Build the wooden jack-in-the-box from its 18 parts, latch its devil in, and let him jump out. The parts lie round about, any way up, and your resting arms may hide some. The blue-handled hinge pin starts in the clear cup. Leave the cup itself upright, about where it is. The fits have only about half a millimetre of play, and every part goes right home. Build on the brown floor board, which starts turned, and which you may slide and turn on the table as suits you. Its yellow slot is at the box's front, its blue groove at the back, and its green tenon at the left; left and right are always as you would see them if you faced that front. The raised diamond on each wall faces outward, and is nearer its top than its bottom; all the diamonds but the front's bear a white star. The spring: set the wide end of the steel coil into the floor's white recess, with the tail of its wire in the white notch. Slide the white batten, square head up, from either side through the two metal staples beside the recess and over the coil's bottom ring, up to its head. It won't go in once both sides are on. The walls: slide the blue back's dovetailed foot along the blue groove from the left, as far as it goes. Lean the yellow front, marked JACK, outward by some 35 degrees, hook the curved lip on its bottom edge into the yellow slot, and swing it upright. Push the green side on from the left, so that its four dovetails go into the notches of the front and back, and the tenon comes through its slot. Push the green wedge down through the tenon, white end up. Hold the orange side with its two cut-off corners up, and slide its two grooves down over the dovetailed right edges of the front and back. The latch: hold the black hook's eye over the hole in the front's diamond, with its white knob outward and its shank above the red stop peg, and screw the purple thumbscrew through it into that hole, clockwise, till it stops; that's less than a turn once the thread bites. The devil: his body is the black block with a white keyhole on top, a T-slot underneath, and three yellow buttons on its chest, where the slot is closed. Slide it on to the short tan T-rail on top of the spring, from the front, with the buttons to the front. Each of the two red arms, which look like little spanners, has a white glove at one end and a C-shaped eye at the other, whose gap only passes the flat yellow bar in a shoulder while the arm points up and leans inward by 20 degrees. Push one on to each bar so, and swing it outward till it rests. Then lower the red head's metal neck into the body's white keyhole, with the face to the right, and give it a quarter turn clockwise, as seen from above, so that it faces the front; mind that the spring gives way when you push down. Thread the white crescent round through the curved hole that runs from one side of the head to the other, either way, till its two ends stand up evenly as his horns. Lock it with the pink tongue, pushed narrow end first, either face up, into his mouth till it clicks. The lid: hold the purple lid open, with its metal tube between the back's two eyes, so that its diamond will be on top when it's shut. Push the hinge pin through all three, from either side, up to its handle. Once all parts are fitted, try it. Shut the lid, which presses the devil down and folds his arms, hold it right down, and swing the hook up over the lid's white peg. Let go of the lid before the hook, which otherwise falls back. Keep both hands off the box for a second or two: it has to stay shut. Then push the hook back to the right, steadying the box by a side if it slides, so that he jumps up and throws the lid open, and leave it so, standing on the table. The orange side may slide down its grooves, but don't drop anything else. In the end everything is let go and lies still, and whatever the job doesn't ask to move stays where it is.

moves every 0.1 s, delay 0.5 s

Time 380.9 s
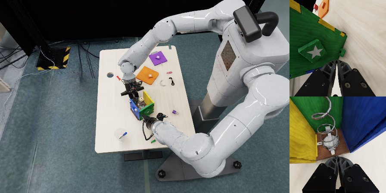C560 R482767388519582446406500467000e524657434 L496763361461571559565566463000e543652281

R498498497
R498498497
R498498497
R497498498
R498498498
R498498497
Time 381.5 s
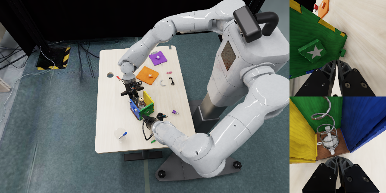C560 R482767388519582446406500467000e524657434 L496763361461571559565566463000e543652282

R498499497
R497499498
R497499498
R498498497
R499498497
R499498497
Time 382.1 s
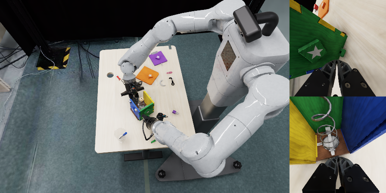C560 R482767388519582446406500467000e524657434 L496763361461571559565566463000e543652282

R498498498
R497498498
R497499499
R498499497 L499500502
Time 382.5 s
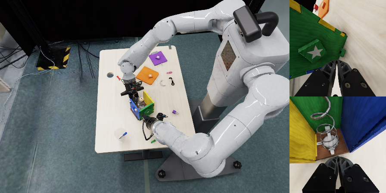C560 R482767388519582446406500467000e524657434 L496763361461571559565566463000e543652282

R500499495 L498500504
R501498495 L497500504
R500498496 L498500502
R499499497 L498500502
